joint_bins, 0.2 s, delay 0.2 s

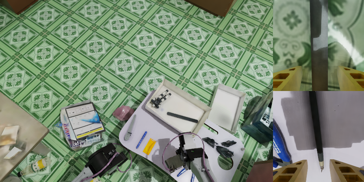R joints 17 100 62 -46 5 -110, 308 -231 302, 11 -6 -99, 80 60 5, 28. L joints -41 156 52 20 -18 -68, 252 161 13, 29 16 -94, 47 -88 -1, 44. Camera 159 -15 1321, 42 7 -91, 17 -99 0

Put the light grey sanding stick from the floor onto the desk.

129 125 126 130 131 165 76 128 128 128 128 128 128 121
